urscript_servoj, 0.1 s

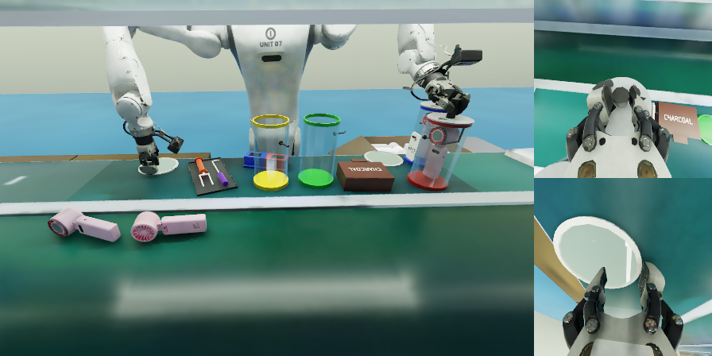R joints 54 -25 -95 -108 -55 -38 20, 242 -445 16, -11 -1 -99, 99 4 -11, 57. L joints 59 38 -11 -125 -15 1 33, 324 548 261, 89 14 -42, 16 -99 0, 25. Camera 1059 6 441, -87 -2 -50, -2 100 -1
servoj([0.9390, -0.4366, -1.6635, -1.8794, -0.9600, -0.6644, 0.3496]) # right
rq_move(133) # right
servoj([1.0263, 0.6589, -0.1898, -2.1888, -0.2620, 0.0186, 0.5783]) # left
rq_move(202) # left

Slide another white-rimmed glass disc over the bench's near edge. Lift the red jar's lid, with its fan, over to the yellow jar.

servoj([0.9913, -0.4391, -1.7367, -1.9117, -0.9716, -0.6358, 0.3416]) # right
rq_move(255) # left
